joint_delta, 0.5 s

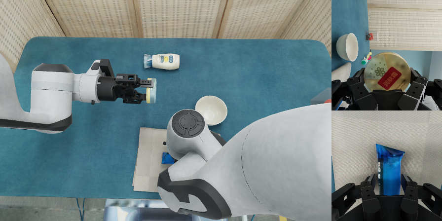R joints 16 8 14 -160 -9 167 84, 316 -45 35, 0 0 -100, -100 0 0, 47. L joints 24 23 -17 -131 -79 94 18, 477 52 209, 0 -100 -2, 0 -2 100, 73. Camera 153 -6 775, 42 1 -91, 4 -100 0

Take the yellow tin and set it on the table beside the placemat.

R479402540494798439239521 L502503497498491494500460
